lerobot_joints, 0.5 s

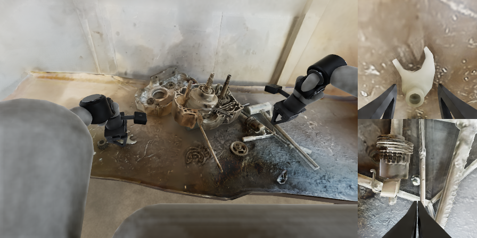R joints -44 54 -42 -89 41 66 -33, 521 -299 66, 12 22 -97, 50 -86 -13, 1. L joints -19 62 -31 -119 -22 45 -74, 472 272 20, 2 -7 -100, -97 -23 -1, 48. Torso joints 708. Base. Camera 62 58 550, 70 0 -72, 1 -100 0
{"right_j1.pos": -43.8, "right_j2.pos": 54.0, "right_j3.pos": -41.7, "right_j4.pos": -89.3, "right_j5.pos": 41.3, "right_j6.pos": 65.7, "right_j7.pos": -33.3, "right_grip.pos": 1, "left_j1.pos": -18.5, "left_j2.pos": 61.7, "left_j3.pos": -30.7, "left_j4.pos": -118.9, "left_j5.pos": -22.0, "left_j6.pos": 45.0, "left_j7.pos": -73.6, "left_grip.pos": 53, "t1.pos": 708.2, "forward.pos": 0.0, "left.pos": 0.0, "turn_left.pos": 0.0}

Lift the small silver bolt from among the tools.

{"right_j1.pos": -44.9, "right_j2.pos": 43.0, "right_j3.pos": -37.1, "right_j4.pos": -81.0, "right_j5.pos": 44.1, "right_j6.pos": 80.6, "right_j7.pos": -20.5, "right_grip.pos": 3, "left_j1.pos": -21.6, "left_j2.pos": 66.0, "left_j3.pos": -29.1, "left_j4.pos": -123.6, "left_j5.pos": -19.1, "left_j6.pos": 46.9, "left_j7.pos": -76.7, "left_grip.pos": 54, "t1.pos": 708.2, "forward.pos": -0.1, "left.pos": 0.0, "turn_left.pos": 0.0}
